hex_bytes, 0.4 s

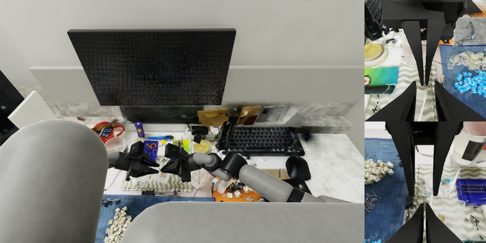R -67 591 306, -87 50 1, 1 0 100, 2. L -95 575 305, 91 42 -1, -1 1 -100, 21. Base. Camera 715, 0 74 68, 100 0 0

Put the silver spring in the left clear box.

800800800800800800FFF80F7F986F7FF80A806C56800800800
